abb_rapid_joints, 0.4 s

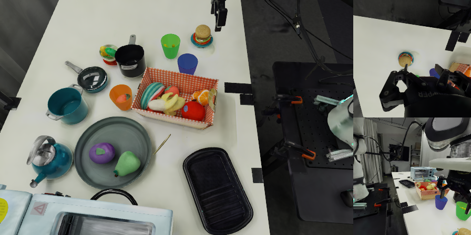R joints -15 18 -23 -123 9 140 -52, 446 -353 157, -2 -3 -100, -15 99 -2, 88. Camera 551 354 739, 3 -46 -89, -100 -6 0
MoveAbsJ [-15.0,18.3,-23.0,-123.0,8.7,140.2,-52.1], vmax, fine, tool0;
g_MoveTo 88.2;

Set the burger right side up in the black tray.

MoveAbsJ [-20.7,28.5,-19.8,-112.9,14.7,139.7,-58.5], vmax, fine, tool0;
